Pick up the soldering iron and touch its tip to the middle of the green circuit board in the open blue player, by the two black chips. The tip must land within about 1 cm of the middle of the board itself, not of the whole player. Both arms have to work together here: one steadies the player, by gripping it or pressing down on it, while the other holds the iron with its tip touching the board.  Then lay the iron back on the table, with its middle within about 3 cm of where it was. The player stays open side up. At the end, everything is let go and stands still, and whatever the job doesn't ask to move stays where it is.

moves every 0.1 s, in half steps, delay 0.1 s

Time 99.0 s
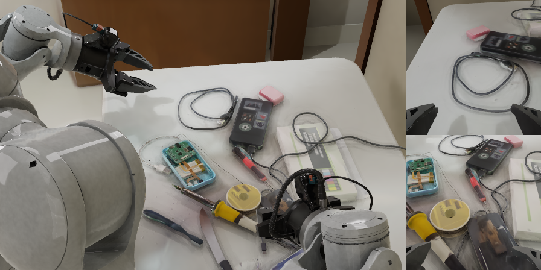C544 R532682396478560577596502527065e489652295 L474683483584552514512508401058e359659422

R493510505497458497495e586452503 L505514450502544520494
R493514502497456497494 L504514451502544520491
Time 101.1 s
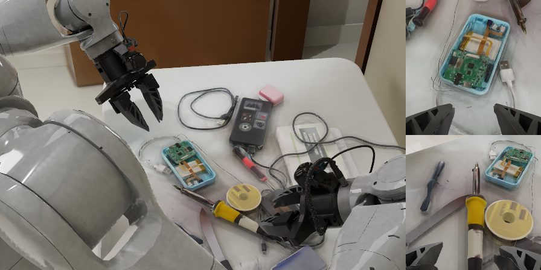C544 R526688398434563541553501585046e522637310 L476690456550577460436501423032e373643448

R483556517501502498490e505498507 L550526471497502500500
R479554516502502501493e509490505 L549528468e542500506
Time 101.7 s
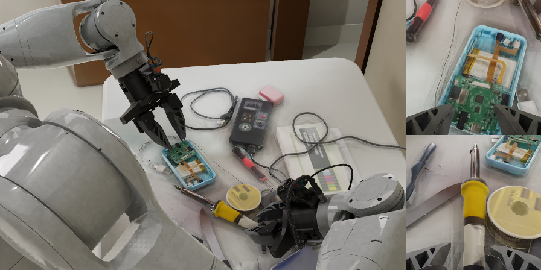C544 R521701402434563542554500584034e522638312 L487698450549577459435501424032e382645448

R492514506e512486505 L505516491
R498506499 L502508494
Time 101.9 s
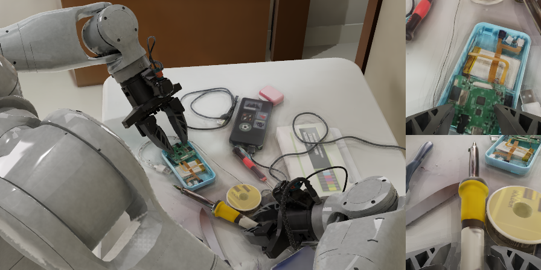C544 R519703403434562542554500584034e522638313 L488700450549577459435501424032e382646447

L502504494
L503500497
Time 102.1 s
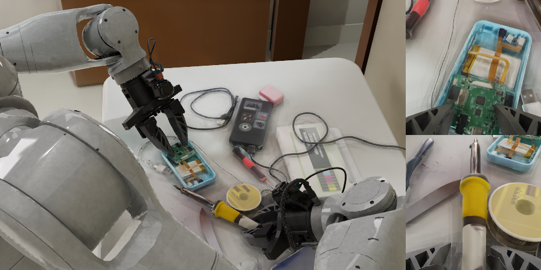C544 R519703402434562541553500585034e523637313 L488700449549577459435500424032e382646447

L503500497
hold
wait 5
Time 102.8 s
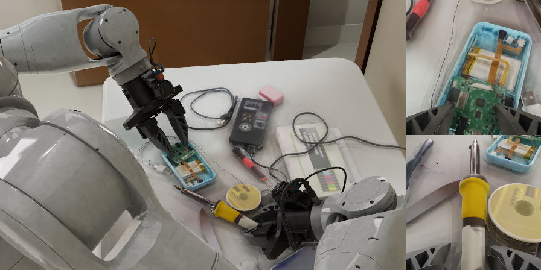C544 R519703403434562542553500584034e523637313 L488700449549577458435500424032e383646447

L498504499
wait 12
L500504500
hold
hold
hold
L497502500
R500502500500500500466
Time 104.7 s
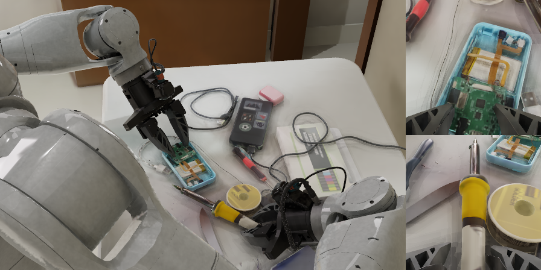C544 R519703403434562542554500584034e523637313 L488700449549577458435501424032e383646447

R500502500500500500466
R500500500500500500480 L497504500
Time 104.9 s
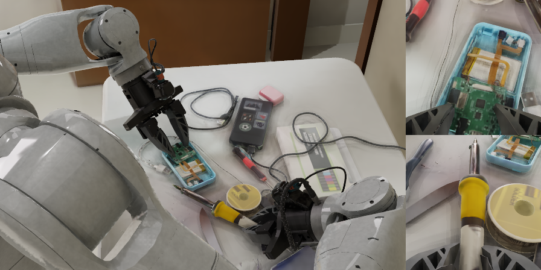C544 R519703403434562542554500584019e523637313 L488700449549577458435501424032e383646447

R500500500500500500483
R500500500500500500483
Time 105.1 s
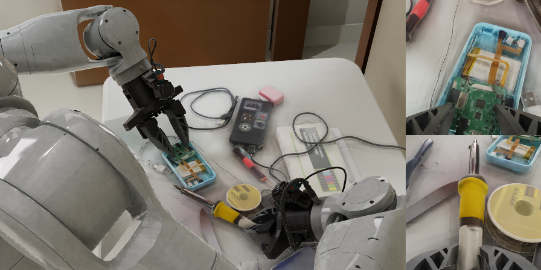C544 R519703403434562542554500584017e523637313 L488700449549577458435501424032e383646447

R500500500500500500483 L500502500
R501492498498500496490
R500482497 L497502500
R498456496495498491490
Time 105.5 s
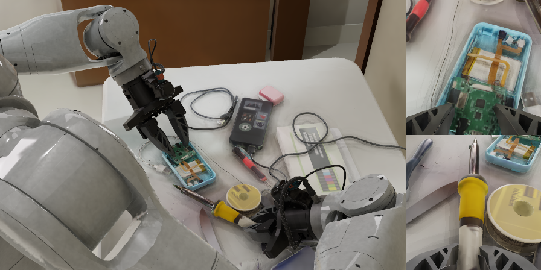C544 R519702403435564541554500584017e523636312 L488700449549577458435501424032e383646447

R497438495490498487490
R497422510488498477490e527442486
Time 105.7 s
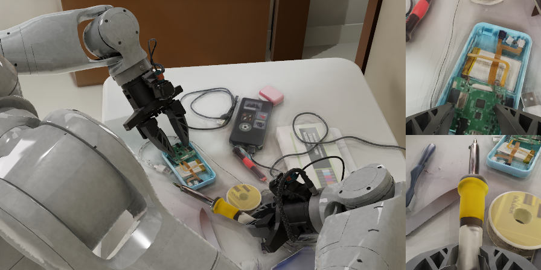C544 R519698402437567539554501584017e524633310 L488700449549577458435501424032e383646447

R497416523484498472490e529448503
R496426543484496469490
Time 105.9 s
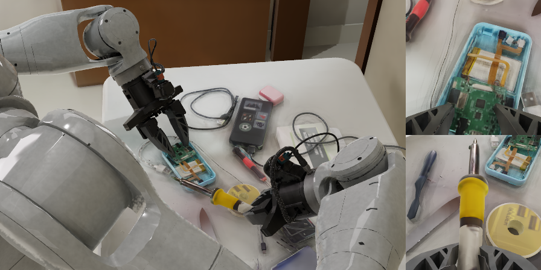C544 R519690403443574535554502584017e527628310 L488700449549577458435501424032e383646447

R496440559485498467490
R491448570486498470490
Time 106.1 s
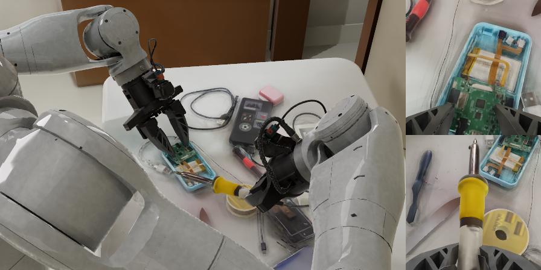C544 R519684407452583529554502584017e529626314 L488700449549577458435501424032e383646447

R491452573486496470490
R492454576486496470490e525476601
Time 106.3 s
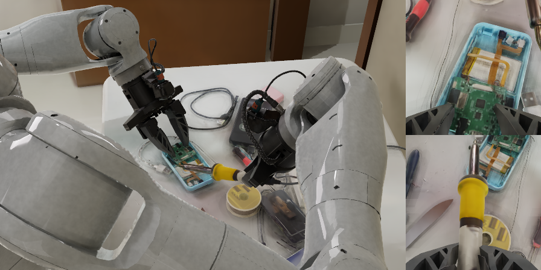C544 R519680413462590523554502584017e531627322 L488700449549577458435501424032e383646447

R491454573486498470490e526454604
R498466563487498471490
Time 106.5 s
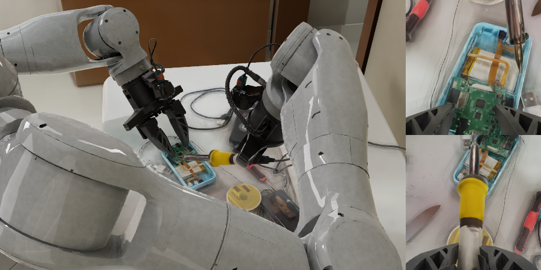C544 R518677420471594517554502584017e533625332 L488700449549577458435501424032e383646447

R493478556489496478490
R493498533495498488490
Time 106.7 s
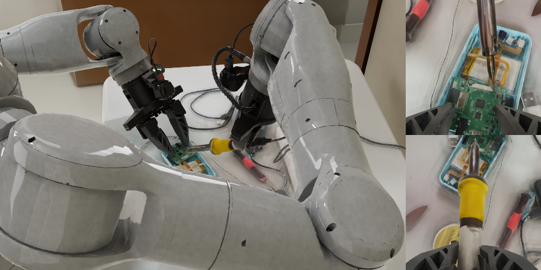C544 R517674426480597512554501584017e535621341 L488700449549577458435501424032e383646447

R494510516499500494490
R499512504e503486505
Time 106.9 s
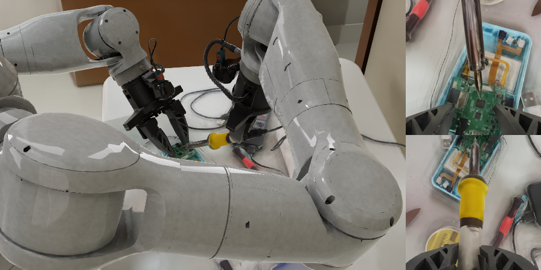C544 R516674429483598511553500585017e535618345 L488700449549577458435501424032e383646447

R497506500e505484504
R506498499
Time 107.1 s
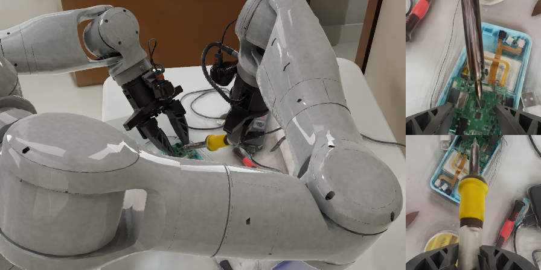C544 R516676429483598511553500584017e535617346 L488700449549577458435501424032e383646447

hold
hold
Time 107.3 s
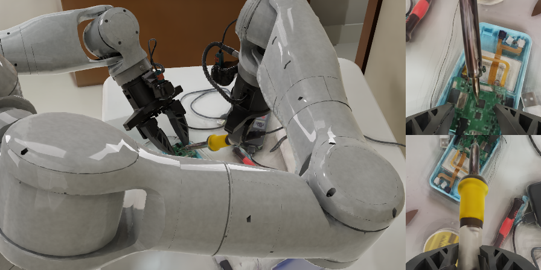C544 R516675429484598510554500584017e535617346 L488700449549577458435501424032e383646447

L499504502
L498504499
L497502500
R501504498
R503510500
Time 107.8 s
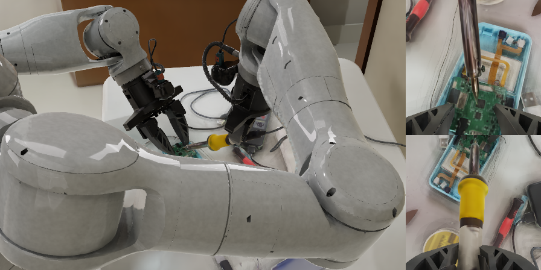C544 R516675429484598511554500584017e535617346 L488700449549577458435501424032e383646447

R503512497
R501514496e506478499
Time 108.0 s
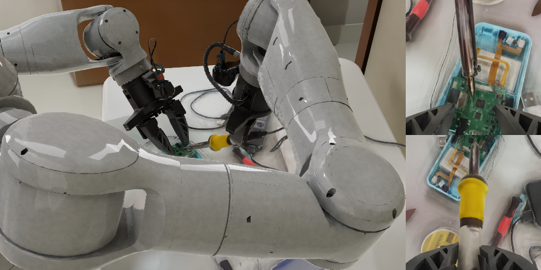C544 R517676429484598511554499584017e535616345 L488700449549577458435501424032e383646447

R500510497e507472501
R507502498
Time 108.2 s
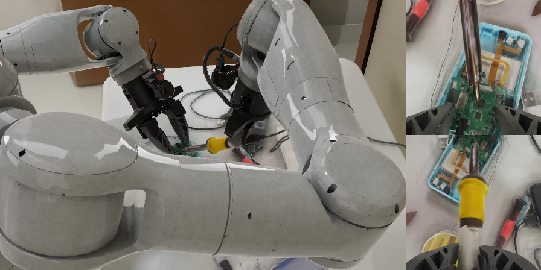C544 R516678429483598511554500584017e536615345 L488700449549577458435501424032e383646447

R504502501
hold
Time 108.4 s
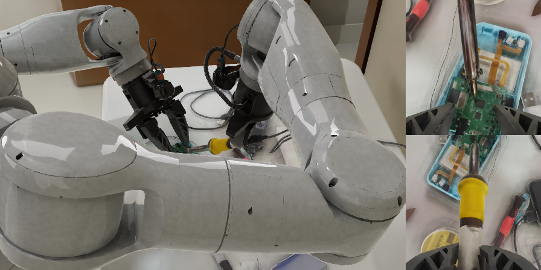C544 R517678429484598511554500584017e536613345 L488700449549577458435501424032e383646447

Re505478504
R500504500e505474504
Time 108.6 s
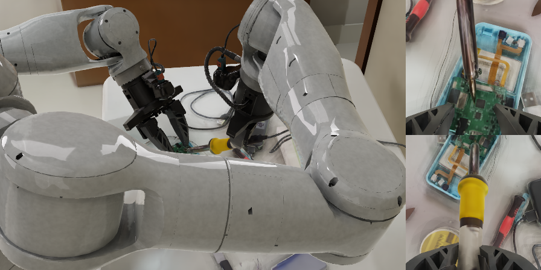C544 R517678429483598511554500584017e536613345 L488700449549577458435501424032e383646447

R505502497
R500502500 L497502500
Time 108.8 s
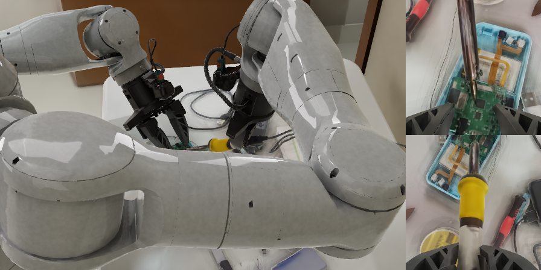C544 R517678429484598511554500584017e537611345 L488700449549577458435501424032e383646447

R497504500 L497504500
R498504499 L497504500
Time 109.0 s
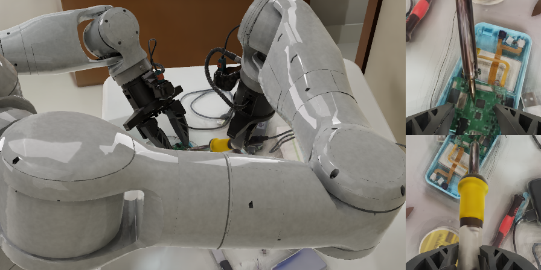C544 R517678429484598511554500584017e537611345 L488700449549577458435501424032e383646447

R498504499e503476505 L499504502
Re503476505 L499502502
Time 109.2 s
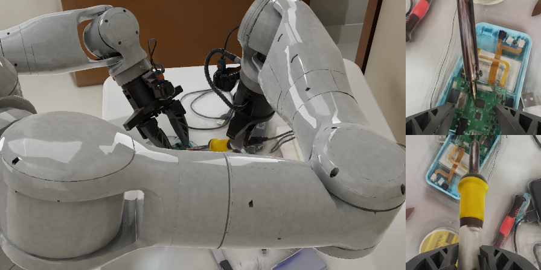C544 R517679429483598511554500584017e537610345 L488700449549577458435501424032e383646447

R506500499
R502502501 L497502500
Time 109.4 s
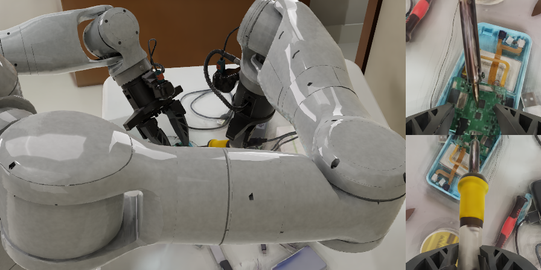C544 R517679429484598510554500584017e537608346 L488700449549576458435501424032e383646447

L497500500
hold
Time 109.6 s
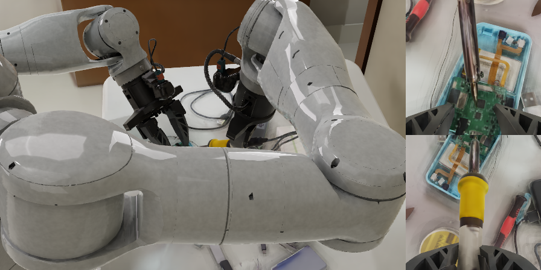C544 R517679429484598511554500584017e537608346 L488700449549577458435500424032e383646447

L499502502
hold
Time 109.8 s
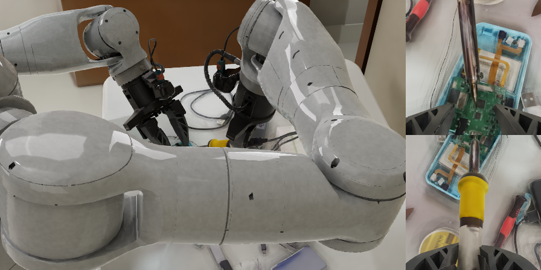C544 R517679429484598511554500584017e537608346 L488700449549577458435500424032e383646447

L499502502
L500504500
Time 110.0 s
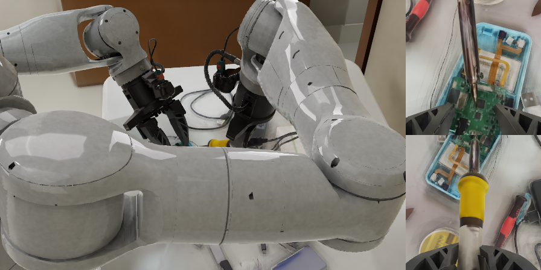C544 R517679429484598511554500584017e537608345 L488700449549577458435500424032e383646447

L500504500
L499502502
R505492497503498505490
R509484492507498511490
R515488476512502520490
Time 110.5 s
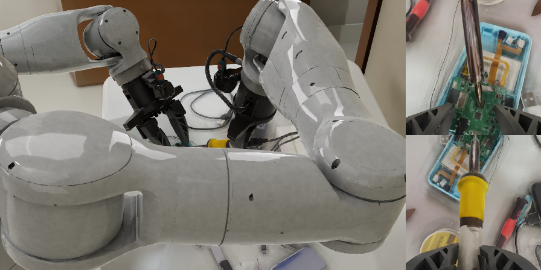C544 R517678428481597512553500585017e537608344 L488700449549577458435501424032e383646447

R511498462516502528490
R509516445517502530490 L497492500
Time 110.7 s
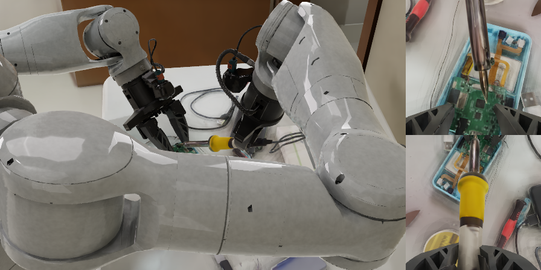C544 R518677426473595517552500585017e538608338 L488700449549577458435500424032e383646447

R505528437519502531490 L496482502
R503536430516502531490 L488460511
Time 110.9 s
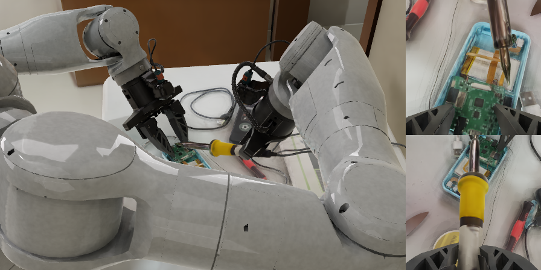C544 R518678421462589524552499585017e537609329 L488700449548577458435500424032e382646447

R505536431517502530490 L483440520
R503536433517502530490 L476432532
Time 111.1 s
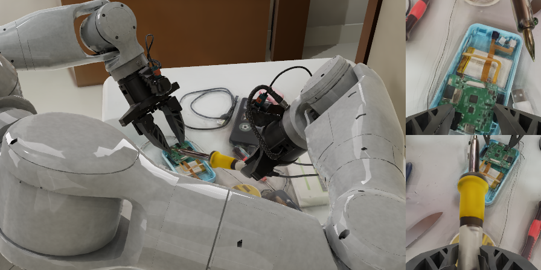C544 R518681415452583530552499585017e536610321 L486697450548577458435499424032e381644448

R505538431514502530490 L472434534e468462526
R505558444511500525490 L480450528e475464524
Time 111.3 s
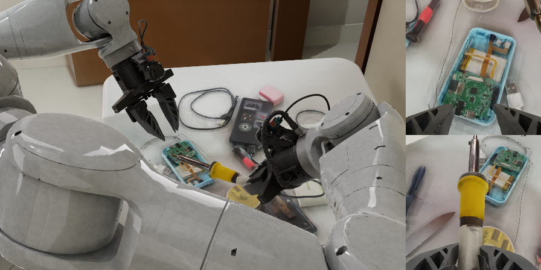C544 R518684409443574535552499585017e535610315 L483690452548577458435499424032e378642450

R506578458509502518490 L486468520
R501574477502502510490 L498482506
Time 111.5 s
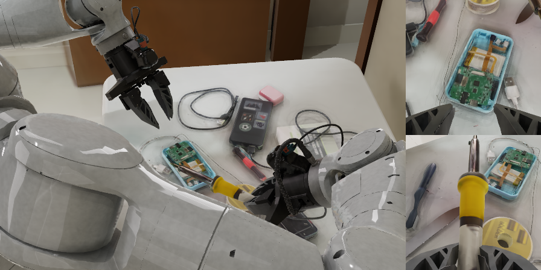C544 R519690404438568539552499585017e534611313 L480687455548577458435500424032e376639452

R500564490 L502488504
R499542502 L504490501
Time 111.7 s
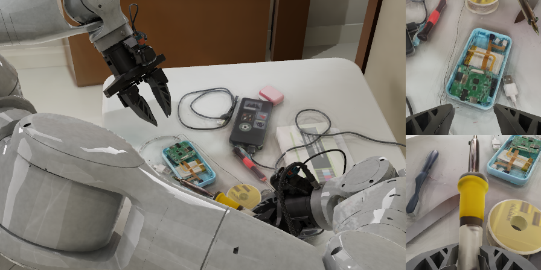C544 R519697402436566540553500585017e534613314 L480686456548577458435500424032e375638453

R498532499 L503492500
R498520499 L503492500e495484509
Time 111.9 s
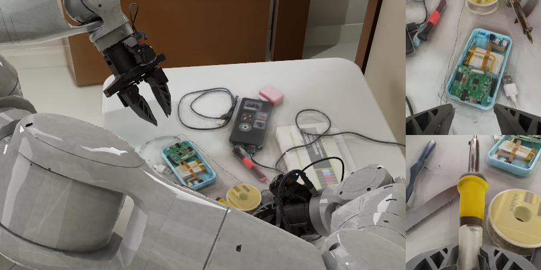C544 R519701402436566540553500585017e534615316 L480686456548577458435500424032e375638453

R497516497 L503492500e495482512
R498508499
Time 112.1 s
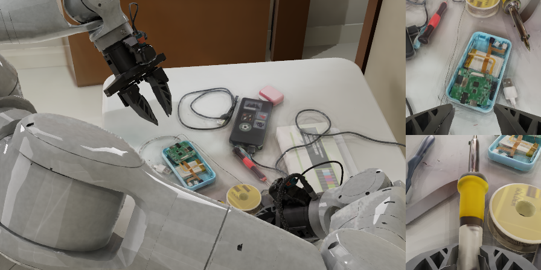C544 R519703402436566540553500585017e534616317 L480685456549577458435500424032e375637453

R498504499
hold
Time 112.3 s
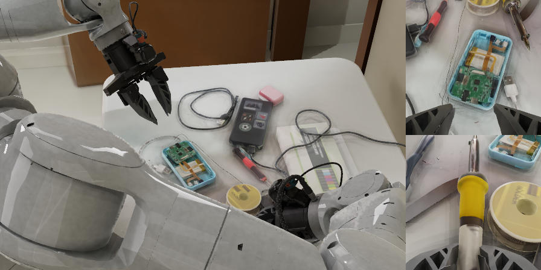C544 R519703402436566540553500585017e534616317 L480685456548577459435500424032e375636454

hold
hold
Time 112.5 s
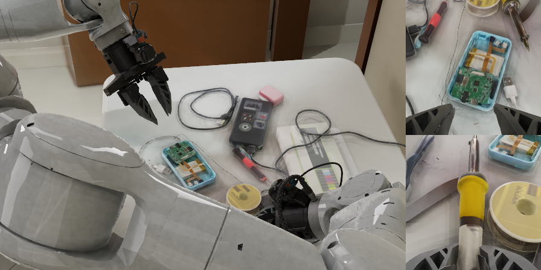C544 R519703402436566540553500585017e534616317 L480685456549577458435500424032e375636454

hold
hold
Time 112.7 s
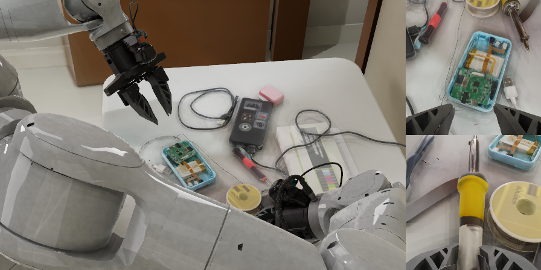C544 R519703402436566540553500585017e534616317 L480685456549577458435500424032e375636454

R498500499500500500523
R498500499500500500523
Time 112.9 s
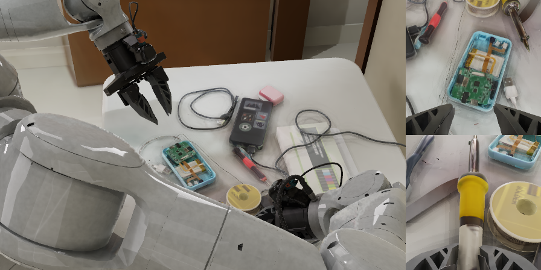C544 R519703402436566540553500585019e534616317 L480685456549577458435500424032e375636454

R498500499500500500518
hold
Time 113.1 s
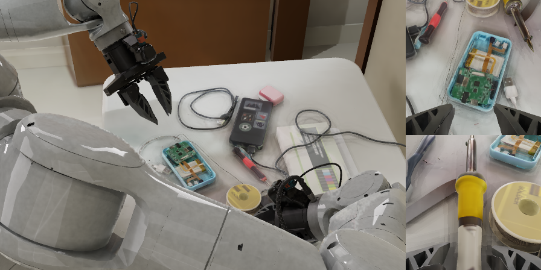C544 R519703402436566539553500585037e534616317 L480685456549577458435500424032e375636454

hold
hold
